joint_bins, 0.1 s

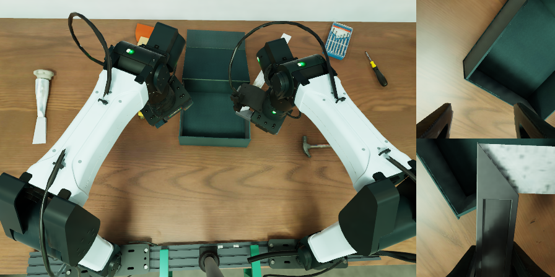R joints 19 101 84 -69 -3 -41, 325 -140 139, 2 5 -100, 85 -53 -1, 23. L joints -25 102 95 -72 6 -58, 334 83 183, 10 -16 -98, 54 -82 19, 49. Camera 63 29 785, 32 -4 -95, -3 -100 4

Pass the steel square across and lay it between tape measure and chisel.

133 127 127 128 127 118 0 129 133 134 123 127 131 129
